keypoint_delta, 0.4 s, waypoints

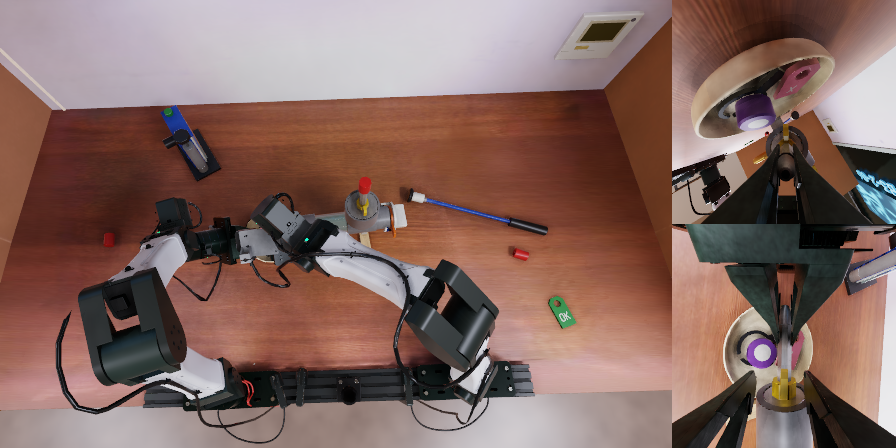R -145 798 275, -44 82 36, -13 -46 88, 41. L -187 824 287, 78 51 37, -11 -46 88, 14. Camera 903, -1 94 35, 100 1 0

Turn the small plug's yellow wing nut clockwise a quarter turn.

R501501502499501497499497505 L500500500502507488498494512
